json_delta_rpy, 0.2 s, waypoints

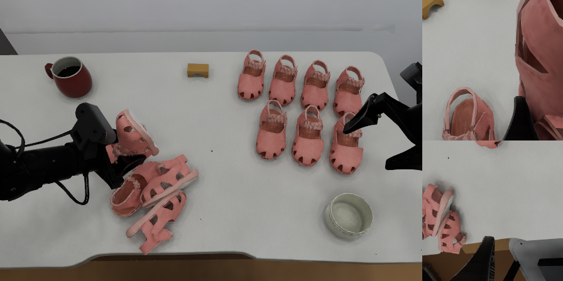R 270 -256 225, 10 47 -88, -45 -77 -46, 95. L 320 172 148, 49 -66 -58, -83 -56 -6, 56. Camera -8 24 712, 52 -1 -86, -3 -100 0

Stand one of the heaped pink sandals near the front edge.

{"right": {"position": {"x": -0.1, "y": -0.1, "z": -0.1}, "rotation": {"roll": -0.1, "pitch": 0.0, "yaw": 0.1}, "grip": 0.97}, "left": {"position": {"x": 0.0, "y": -1.8, "z": 0.9}, "rotation": {"roll": 0.9, "pitch": -0.4, "yaw": -0.9}, "grip": 0.16}}
